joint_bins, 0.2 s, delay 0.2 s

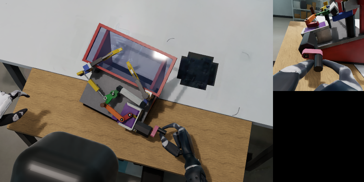R joints -7 1 -14 -17 -25 16 47, 402 -99 82, 20 95 -26, 98 -17 12, 14, tips 1 93 167, 1 131 180, -12 97 120, -32 101 120, -51 103 119. L joints 18 47 30 -44 12 11 -21, 310 324 214, 53 -50 -69, 82 8 57, 36, tips -13 106 157, -14 164 162, 5 116 106, 20 117 104, 41 119 105. Camera -16 -147 1315, 39 13 -91, 31 -95 0

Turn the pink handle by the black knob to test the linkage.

128 131 126 123 125 131 133 0 128 128 128 128 128 128 128 128 128 128 128 128 128 128 128 128 128 128 128 128 128 128 113 128 128 128 128 128 128 128 128 128 128 128 128 128 128 128
